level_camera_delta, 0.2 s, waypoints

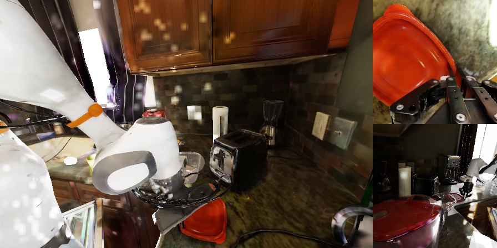R -49 410 295, 9 99 5, -87 11 -48, 10. Camera 426, -2 29 96, 100 7 0

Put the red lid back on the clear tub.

R492440500499501500491
